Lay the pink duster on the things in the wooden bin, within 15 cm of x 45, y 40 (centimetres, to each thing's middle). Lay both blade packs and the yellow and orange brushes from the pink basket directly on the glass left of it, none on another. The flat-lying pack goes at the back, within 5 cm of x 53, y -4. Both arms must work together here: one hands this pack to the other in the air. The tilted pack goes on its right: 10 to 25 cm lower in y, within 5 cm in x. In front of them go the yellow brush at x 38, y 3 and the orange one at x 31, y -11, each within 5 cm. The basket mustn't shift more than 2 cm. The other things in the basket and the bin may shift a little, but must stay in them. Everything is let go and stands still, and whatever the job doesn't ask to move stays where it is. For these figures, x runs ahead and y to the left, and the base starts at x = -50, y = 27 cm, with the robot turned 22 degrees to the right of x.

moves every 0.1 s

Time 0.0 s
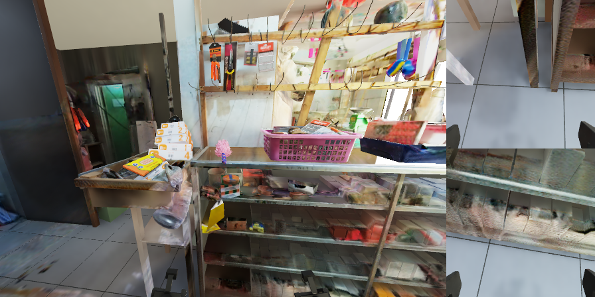C514 R590694365509563578599485502089e581662214 L442692366493562578599513499089e452661214 E500513

R497489493499503501500 L503492490500498499500 B500500502
R494476487499506503500 L506484478499496497500
R489463480499509505500 L511474466499493496500
R486458475499510506500 L517475458498492495500
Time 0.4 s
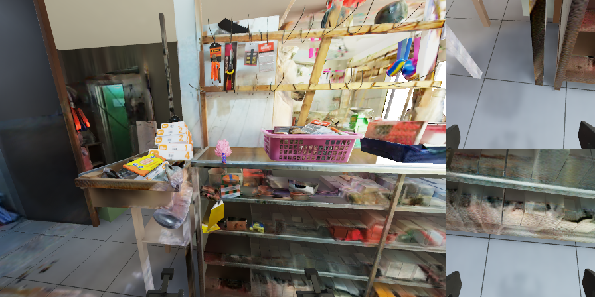C514 R589685359514565574599488493089e575662211 L442682358487563577599511507089e457661209 E500513

R484454472499511506500 L521471455498491493500
R485457467498511506500 L518468454498491493500
R489470483499507505500e576495494 L511481472499495496500e517497478
R491467482497507504500e602495503 L511478474499495496500e468499479
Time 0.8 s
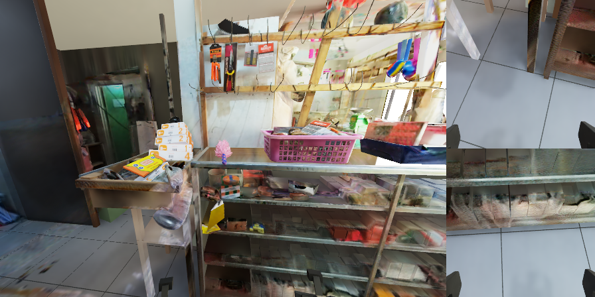C514 R582675349517567572598496481089e568661204 L449673343485566574598503518089e468660197 E500513

R497455478495509504500e605497512 L507470470499493497500
R498433471495512503500e580485510 L505452468499494498500e427486484
R490424465498511505500e544477499 L507444466497494498500e444474487
R487439469494508504500e524469496 L508458476498497499500e460466489
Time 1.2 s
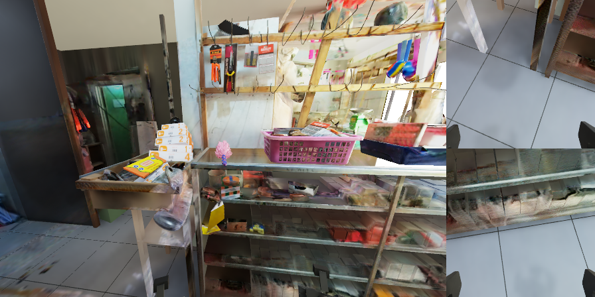C513 R582661345522569569596499470089e585659207 L450659337480566572596500527089e451658196 E500513

R489440476500504504500e509468493 L507452485499498500500e484467496
R495460490500502501500 L501470492
R502480497496502499500 L504484498
R500471497500502501500 L504473496499499499500
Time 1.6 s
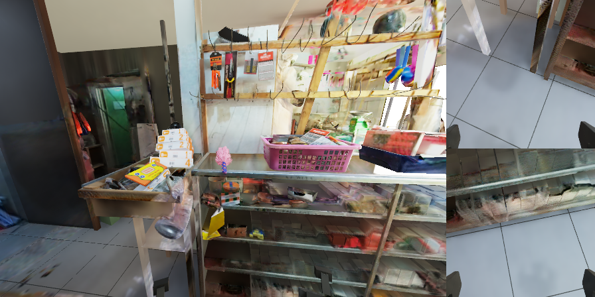C513 R579655339523571566595500467089e584655203 L450656334478567571596501528089e445654194 E500513

R500470498498502501500 L502476494
R499457499502501501500 L504458495500498499500
R500468500498501500500 L503472496
R501457500503500500500 L505460496500498499500
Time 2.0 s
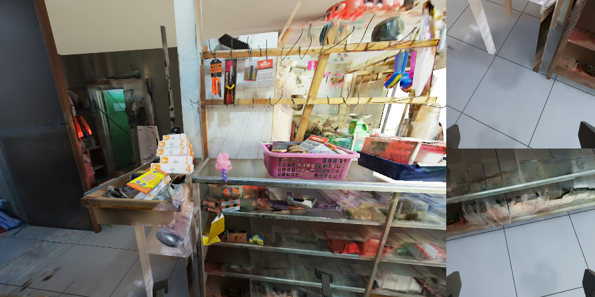C513 R578657339523571567594501467089e582658203 L450657333477568570595501531089e448657194 E500513

R501468500500501500500 L503472497
R501479500497501500500 L503483499
R501468501500501500500 L504472497499500499500
R501469501499501500500 L502476496
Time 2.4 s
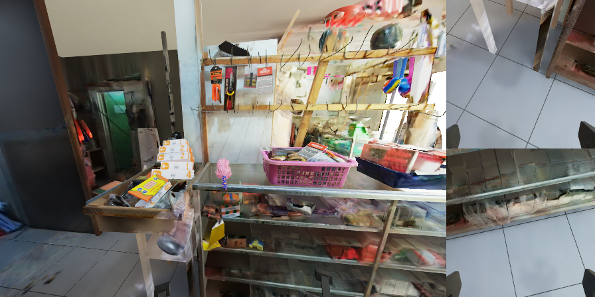C513 R579658337523572566594500467089e583658201 L451658330476569569595501532089e449656191 E500513

R500456500503500500500 L503459497500498499500e511470501
R500467500499501500500 L502472497e509469497
R500457500502500500500 L505460499
R500468501500501500500 L503471499
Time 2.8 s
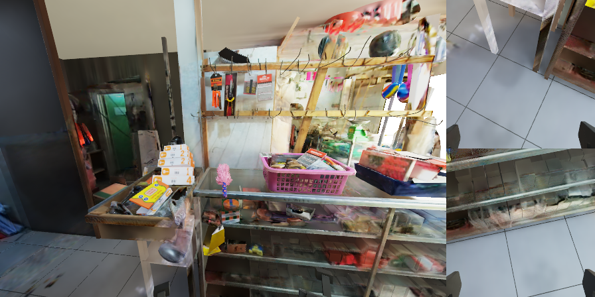C513 R578656335523571567594501467089e582657199 L451657327475569568594500534089e451656189 E500513

R501479501498502500500 L501483500
R501468500500501500500 L500470499
R500469500499501500500 L501475498e512469496
R500456500503500500495 L503458500e509470502
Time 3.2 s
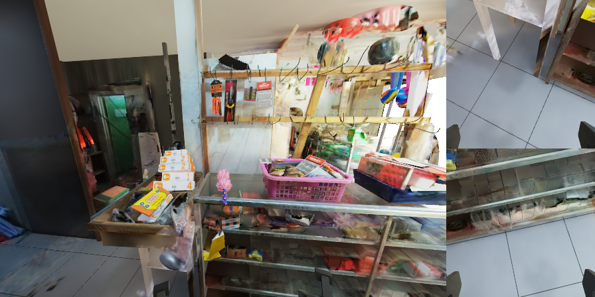C513 R580659340523572566594501466088e584659204 L453659332475569568594501534089e453657194 E500513

R501468500499501500495 L504473498
R501457500502500500500 L502460500
R501467500498501500500 L499471500e496468500
R502457500502500500500 L502459501
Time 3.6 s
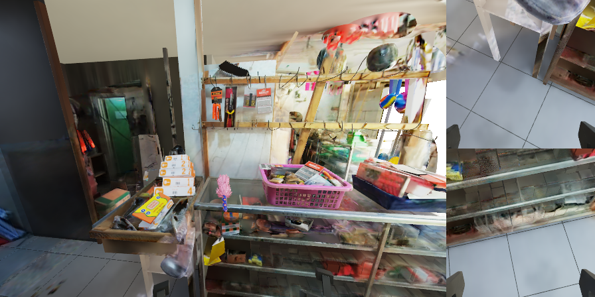C513 R580655338522571567594501467085e585656202 L454655330475569568594501534089e453655193 E500513

R501468500500501500500 L502471500
R501479500497501499500 L502482501
R501468500500501500500 L500470500
R502470500499501500500 L500475498e512469496
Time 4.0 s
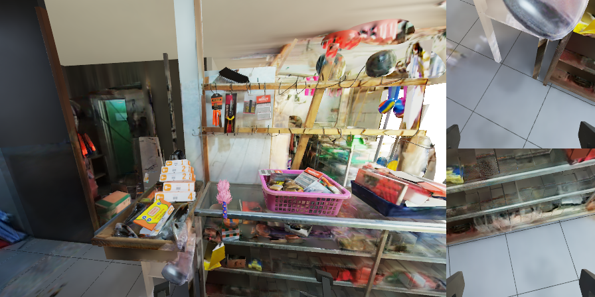C513 R583655334523572566594501466085e586655199 L456654328475569568594502533089e452653191 E500513

R500456500503500500500 L502459500500500499494e508470502
R501467501499501500500 L503472498499500499494
R501458500502500500500 L503460500
R500467500498501500500 L499469500e498468499
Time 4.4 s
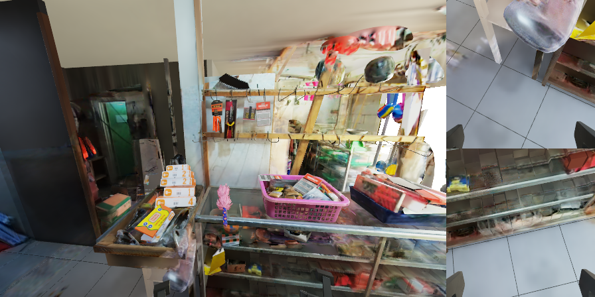C513 R578656337523571567594501467085e582657201 L451655329475569568594502534083e448656193 E500513

R500457500502501500500 L500458501
R501468500500501500500 L502471500
R501479500497501500500 L502483501
R501468500500501500500 L500471501e506469499
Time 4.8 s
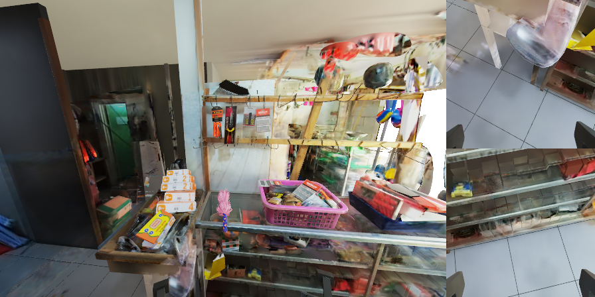C513 R579657337523572566594501467085e583657202 L452655331474569568594501534083e448655194 E500513

R501470500498501500500 L500474499e511469496
R500457500502499500500 L501458501
R501468500499500500500 L502472500
R502458500502499500500 L498460503500502500500
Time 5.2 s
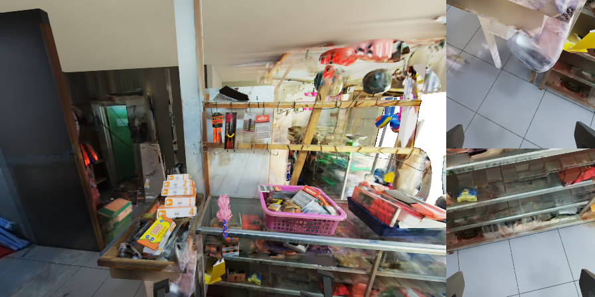C514 R580660336522571566594501467085e585661200 L454659331477570568595500532083e448660195 E500513

R501468500499500499500 L497470502
R501458499501496499492 L496460504500503500500
R501447498503493499492 L492451505502505500500
R504458499503495498500 L495463504499503500500
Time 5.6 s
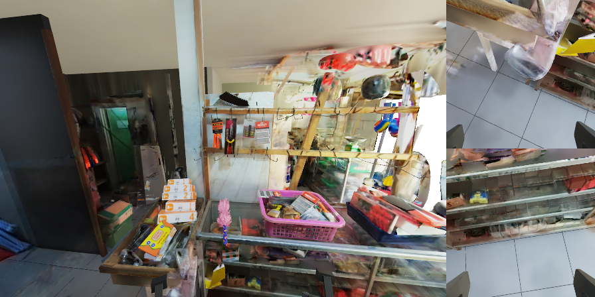C513 R577657337516571568597503474076e592659202 L452655331480570569595499530083e442659196 E500513

R505457499506492498495 L487466506499504501492
R500453496507486500495 L485469505499508500492
R502447494508484499491 L478473505502511501486
R507450497508487497494 L468479506504512503490e422465499
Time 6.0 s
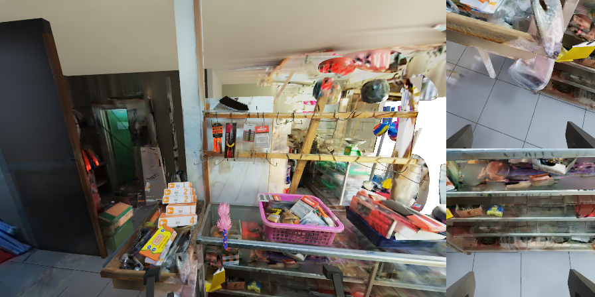C513 R579643337504563577600503492067e612650201 L444647336485568572598499522067e426651200 E500513

R502462497506489498500 L474490502503511503500e424462495
R499464497506489499495e555470507 L480498500502513502493e423456492
R499464496506489499494e562463508 L477499500502512502493e423450492
R501461497507488499500e565458509 L475498501502511502500e426446494
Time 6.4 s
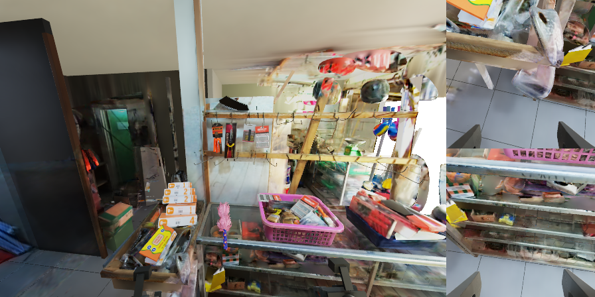C513 R579632336493559581600503506059e628642203 L439645337492565575599499511057e406641199 E500513

R502468498505491498500e554461509 L481500500501509502500e438451497
R500471498505492498500e549462508 L486501499501507501500e447455498
R499475498504492499500e542463507 L489501499501505501500e458461500
R500479498504494499500 L492502498500504501500e468468501
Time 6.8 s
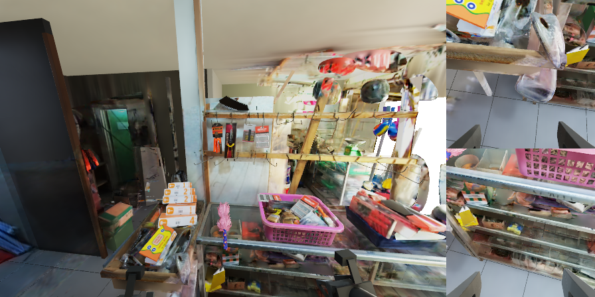C513 R579623335485554583599502517059e644629206 L434644337497563577600500503057e390628199 E500513

R502483499503496499500 L495503498499503501500
R499487498502497500500e527469505 L497502499
R498490498502497500500e531464507 L499502499e486484502
R501489499502497498494e531463508 L500502498e484482503
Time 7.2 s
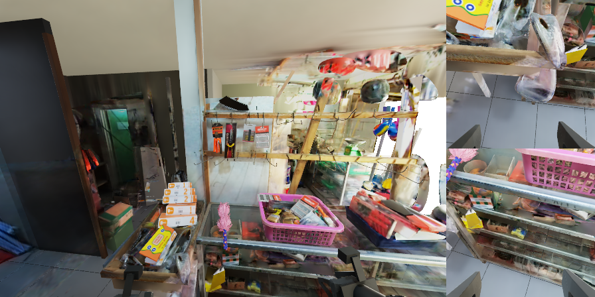C513 R578620335481553583598502521059e652621207 L433644338499563578600499502057e385624199 E500513

R502488500502497498494 L499502498
R500488500502497499500 L499501499
R498491499e514479503
R498493499e512481503 Le493491501
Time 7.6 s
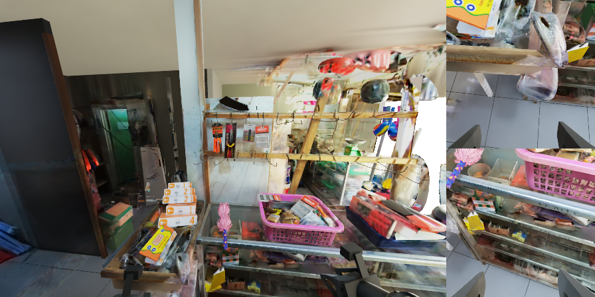C513 R579617335479551583597501524053e659613209 L433644337499563577600500501057e382620200 E500513

R500495499 Le493491501
R500496500
R499497500
R499496500
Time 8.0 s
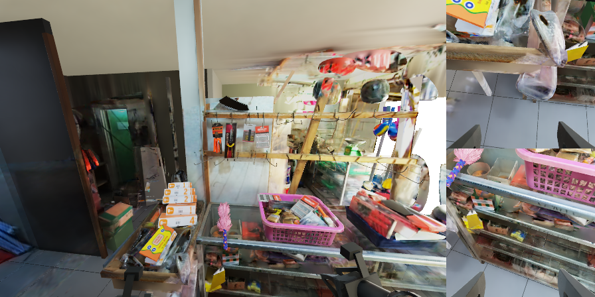C513 R579616335479552583597500524053e661610210 L433645337499564577600500501057e381619201 E500513

R499496500
R499496500
R500497501
R500498501
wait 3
E499662
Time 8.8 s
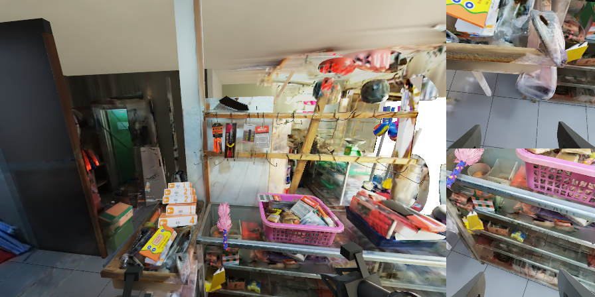C513 R579616335479551583597500524053e661610210 L433645337499564577600500501057e381619201 E500513

E499662
E500617
E500542
E500505
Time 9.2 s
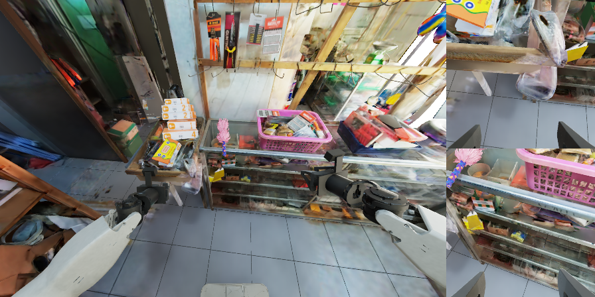C546 R579611329480551583597500523053e660605203 L434640333500564577600500500057e380614197 E500546

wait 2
B504497501
B507493501
B510489502
B513486502
B514485502
